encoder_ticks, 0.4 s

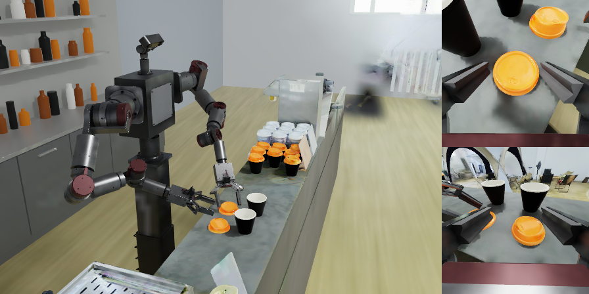R joints 93 -50 -125 -119 -24 47 68, 409 -292 73, 89 29 -34, 31 -95 0, 81. L joints 21 113 11 -38 -53 35 -44, 431 -168 19, 37 -53 -76, -82 -57 1, 82. Camera 939 -1679 884, -32 88 -34, 94 34 0
3111,1483,620,692,1771,2584,2826,81,2283,3330,2177,1613,1445,2444,1553,82

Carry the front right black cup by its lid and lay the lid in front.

3108,1479,620,699,1763,2579,2830,82,2235,3279,2135,1478,1476,2534,1500,83
